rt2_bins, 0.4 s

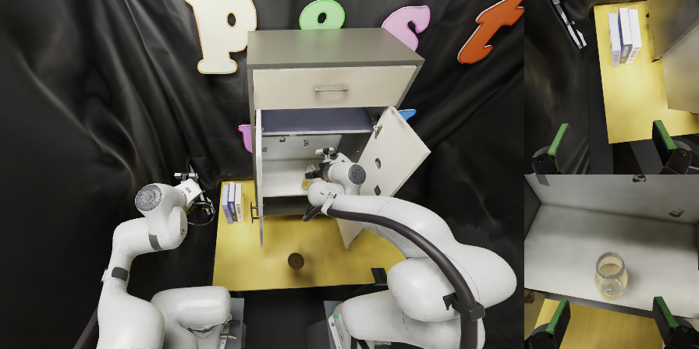R 587 -180 538, 64 18 -74, 27 -96 0, 91. L 344 355 601, 46 -1 -89, 0 -100 2, 91. Camera -92 64 1339, 64 3 -77, 3 -100 -1

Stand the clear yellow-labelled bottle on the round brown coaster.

0 129 128 128 128 128 128 0 128 128 128 128 128 128 0
